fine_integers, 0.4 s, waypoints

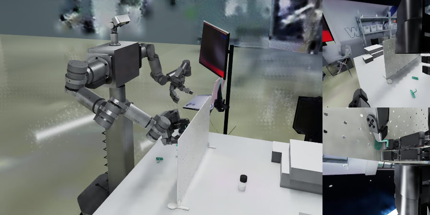R 505 -140 324, 98 15 14, 20 -79 -58, 13, tips -109 -57 137, -101 -70 134, -77 -84 132, -51 -80 42, -35 -101 42. L 338 444 340, 92 0 -39, 14 -94 32, 168, tips -105 4 160, -204 187 112, -182 211 113, -47 84 41, -29 104 40. Camera 898 -1679 1015, -32 88 -34, 94 34 0
50495,-14044,32422,-17066,4138,-18594,1268,-10908,-5703,13709,-10127,-6987,13376,-7676,-8439,13195,-5096,-7965,4227,-3460,-10120,4185,33769,44434,33975,24269,4353,16165,16800,-10487,397,16016,-20434,18672,11215,-18197,21145,11257,-4654,8352,4109,-2880,10379,3979

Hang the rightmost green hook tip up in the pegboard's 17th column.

50620,-13976,32323,-17075,4104,-18621,1076,-10895,-5703,13711,-10099,-6957,13356,-7673,-8435,13191,-5116,-7978,4188,-3477,-10131,4144,33770,44439,33970,24270,4362,16157,16800,-10489,430,16015,-20414,18654,11238,-18168,21118,11292,-4683,8372,4022,-2900,10393,3916
